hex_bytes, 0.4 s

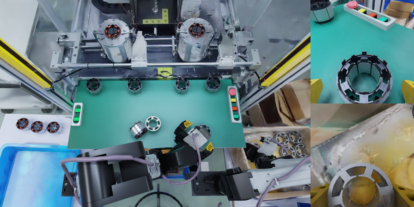R 458 900 91, 25 82 52, 89 2 -45, 59. L 159 703 128, 68 43 60, 66 0 -75, 91. Camera 944, -1 94 34, 100 1 0

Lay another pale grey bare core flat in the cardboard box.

7DB801839800800800CCF7D780588F80080080005D
